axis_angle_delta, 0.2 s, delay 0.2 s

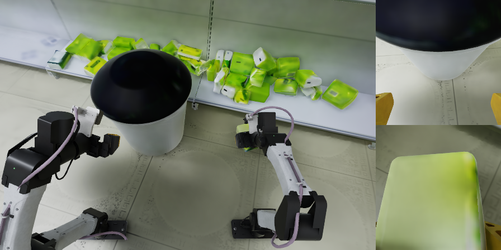R 332 -297 165, 56 10 -82, 18 -98 0, 72. L 215 229 394, 74 -26 -62, -34 -94 -1, 88. Camera -160 -41 981, 57 0 -82, -1 -100 -1

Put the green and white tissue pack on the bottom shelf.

right position: 2.7 -4.7 0.5; rotation: 0.18 0.36 -0.91 2.9; gripper: 6.7
left position: 0.0 0.0 0.0; rotation: 0.50 0.04 -0.86 0.1; gripper: 8.8
